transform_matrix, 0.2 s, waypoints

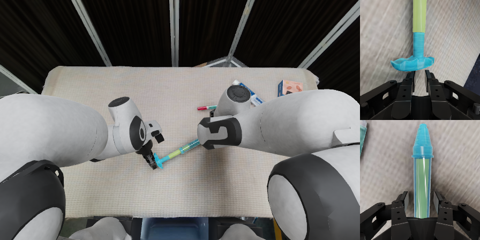R 443 -170 28, -1 1 -100, -85 -53 0, 43. L 279 103 33, -43 -26 -87, -72 -48 50, 17. Camera 152 -10 852, 37 1 -93, 5 -100 1
right matrix: 0.530 -0.848 -0.008 0.443 -0.848 -0.530 0.006 -0.170 -0.009 0.004 -1.000 0.028; gripper: 0.043
left matrix: 0.544 -0.722 -0.428 0.279 -0.839 -0.477 -0.261 0.103 -0.015 0.501 -0.865 0.033; gripper: 0.017

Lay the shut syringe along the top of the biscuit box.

right matrix: 0.531 -0.847 -0.005 0.446 -0.847 -0.531 0.003 -0.173 -0.006 0.002 -1.000 0.037
left matrix: 0.532 -0.738 -0.416 0.275 -0.847 -0.471 -0.246 0.108 -0.015 0.483 -0.875 0.041
